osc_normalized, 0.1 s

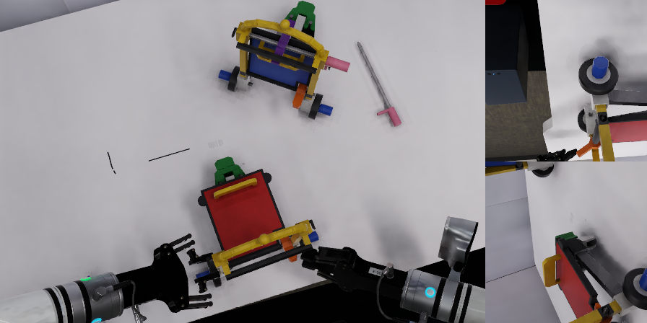R 222 -72 90, 55 78 -30, -41 -5 -91, 18. L 247 80 129, 4 -86 -51, 100 4 1, 22. Camera 163 50 978, 25 -7 -97, -27 -96 0

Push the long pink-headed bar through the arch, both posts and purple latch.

[0.062, -0.118, 0.035, -0.200, -0.074, 0.012, 0.12, 0.003, 0.061, 0.000, 0.094, 0.042, 0.110, 0.14]
